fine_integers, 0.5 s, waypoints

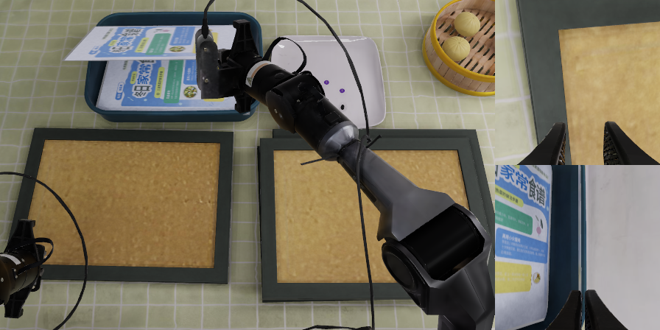R 502 49 207, 70 51 -51, 58 2 82, 1. L 179 347 75, 36 11 -93, 93 -9 35, 21. Camera 3 -7 866, 41 1 -91, 2 -100 0
50231,4898,20656,14793,20061,13607,77,17939,34748,7515,21450,19940,5111,2058

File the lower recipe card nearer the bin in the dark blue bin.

52169,4050,20170,14571,19954,13786,0,17884,34759,7468,21491,19951,5074,1981
